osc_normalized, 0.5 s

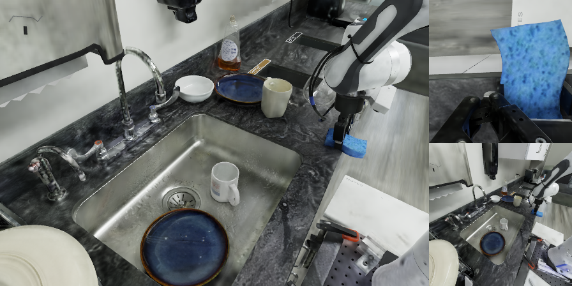R 269 -334 13, -18 -1 -98, -3 100 0, 63. Camera 202 447 554, 43 -62 -65, -79 -60 5

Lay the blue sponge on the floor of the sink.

[-0.004, -0.001, 0.067, 0.000, 0.000, 0.000, 0.50]
